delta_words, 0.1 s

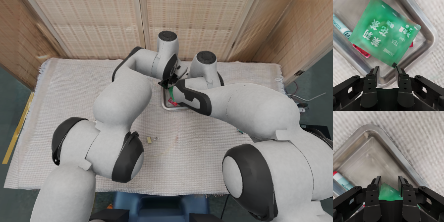R 138 827 422, -3 100 4, -59 1 -81, 31. L 23 827 497, 3 100 -3, -61 0 -79, 31. Camera 889, 1 92 38, 100 -2 0

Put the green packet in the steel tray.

R right 26 up 36 near 22 ccw 9 open 5 L left 16 up 35 near 46 tipnear 1 ccw 8 open 11
